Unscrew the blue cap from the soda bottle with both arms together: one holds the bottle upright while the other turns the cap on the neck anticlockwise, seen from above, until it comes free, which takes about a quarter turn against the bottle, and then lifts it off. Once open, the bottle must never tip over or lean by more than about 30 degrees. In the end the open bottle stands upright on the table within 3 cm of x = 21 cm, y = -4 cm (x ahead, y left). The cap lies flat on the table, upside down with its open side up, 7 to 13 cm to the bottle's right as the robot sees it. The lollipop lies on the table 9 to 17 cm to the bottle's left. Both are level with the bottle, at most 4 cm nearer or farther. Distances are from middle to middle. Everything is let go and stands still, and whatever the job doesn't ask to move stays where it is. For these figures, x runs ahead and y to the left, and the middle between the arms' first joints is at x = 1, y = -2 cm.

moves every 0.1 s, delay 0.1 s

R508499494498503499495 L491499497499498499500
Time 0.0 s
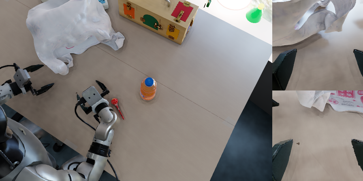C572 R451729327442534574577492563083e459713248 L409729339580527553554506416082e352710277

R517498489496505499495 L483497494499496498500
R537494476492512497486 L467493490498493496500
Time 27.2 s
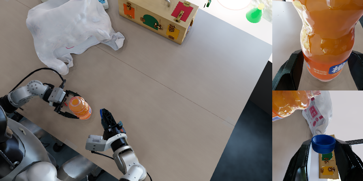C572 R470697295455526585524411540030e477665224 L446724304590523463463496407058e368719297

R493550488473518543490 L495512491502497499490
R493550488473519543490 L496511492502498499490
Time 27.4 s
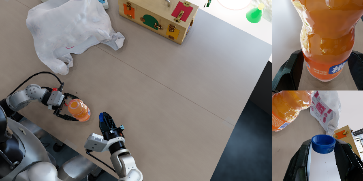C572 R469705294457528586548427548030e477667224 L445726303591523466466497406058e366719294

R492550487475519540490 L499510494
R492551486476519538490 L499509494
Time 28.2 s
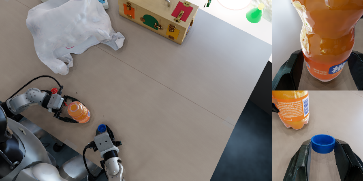C572 R466734289464538585591494541030e478680226 L444730302592523468468499405058e365719292

R496518492496501502490 L500501495
R495514493497500502490 L499501495
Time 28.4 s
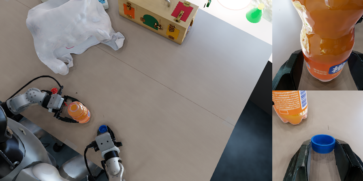C572 R466737289465539585592496540030e478682227 L444730302592523468467499405058e365719292

R495510493497499502490 L499501496
R494508492497499502490 L500500497
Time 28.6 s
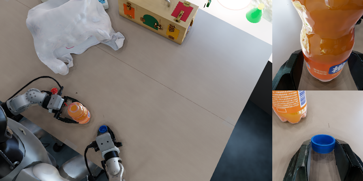C572 R467738289465539585592496539030e478683227 L444730302592522468467499406058e365719292

R494507492497499502490 L500501498
R494507492498499502490
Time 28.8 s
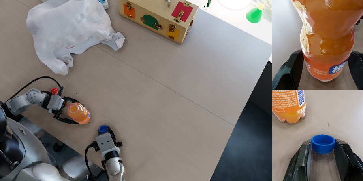C572 R467738289465539585592496540030e478684227 L444730301592522468467499406058e365719292

R494507492498499502490
R494506493498499502490
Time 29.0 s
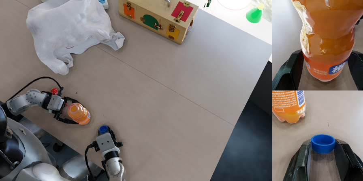C572 R467738289465539585592496540030e478684227 L444730301592522467467499406058e365719291

R494505495
R495504496
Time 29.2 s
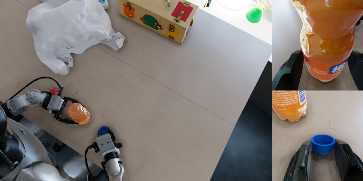C572 R466739288465539585592497540030e478684227 L444730301592522467467499406058e365719291

R497502497
R498501499
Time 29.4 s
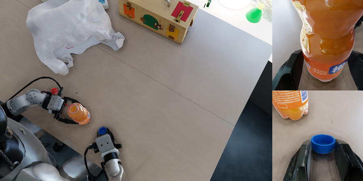C572 R466739288464540584592498540030e477684227 L444730301592522467467499406058e365719291

hold
hold
R499501499499500500521 L500500500499500500525
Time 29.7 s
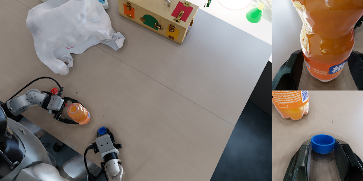C572 R465739288464540584592498540030e477684227 L444730301592522467467499406058e365719291

R500500499499500500521 L500500500499500500525
R500500500499500500518 L500501501499500500521
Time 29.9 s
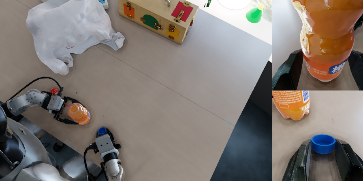C572 R465740287463540584592499540047e477684227 L444730301592522468467499406078e365719291

L499501501
R502499500
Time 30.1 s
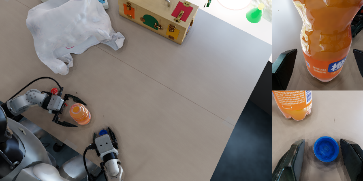C572 R465740287463540584592500540049e477684227 L444730301592522467467499406081e365719291

R502499501
hold
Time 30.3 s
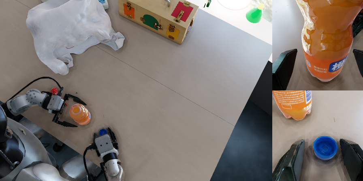C572 R465740287463541584592499540049e477684227 L444730301592522468467499406081e365719291

R502496499 L496500502
R502493496 L493499503
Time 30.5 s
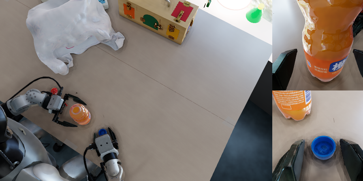C572 R465740287464541584592499540049e478684227 L444730301592521468467499406081e365719291

R503484490 L485495505
R504476486 L478491507
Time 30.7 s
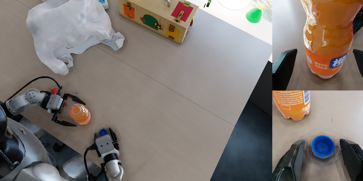C572 R466738286464541584592498540049e478682226 L443730302592522468468497405081e364718291

R505470483 L471486510
R505469482 L467483512
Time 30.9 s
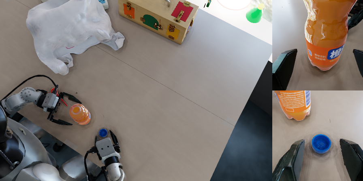C572 R467734283464542583592498540049e477678224 L439729303592522468468497405081e361717291

R503475485 L468481513
R502481489 L471480512
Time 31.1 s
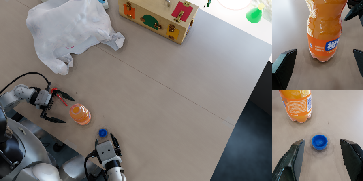C572 R469729280464542583592498540049e476673221 L433727305592523468468497405081e356715291

R500490495 L479483509
R501495498 L484487507
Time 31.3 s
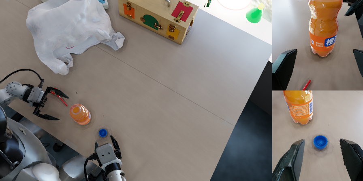C572 R469726278464541584591498541049e476670220 L427723307592522468468497405081e353712290

L492492504
L496496503
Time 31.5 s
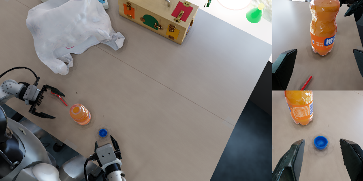C572 R469725278463541584591499541049e475670220 L425722308592521468468498405081e352711290

L498499501
hold
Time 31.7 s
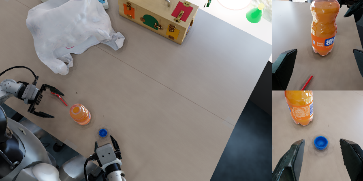C572 R469725278463541584591499541049e475670220 L425722308592521468468498405081e352711290

hold
hold
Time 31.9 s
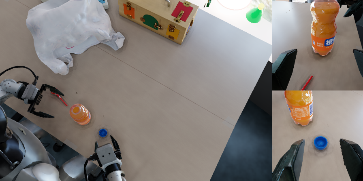C572 R469725278463541584591499541049e475670220 L425721308592521468467498405081e351711290

hold
hold
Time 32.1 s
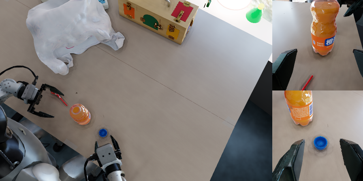C572 R469725278463540584591499540049e475670220 L425721308592521468467498405081e351711290

hold
hold
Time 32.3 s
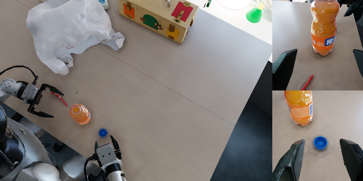C572 R469725278463540584591499540049e475670220 L425721308592521468467499405081e351711290

hold
hold
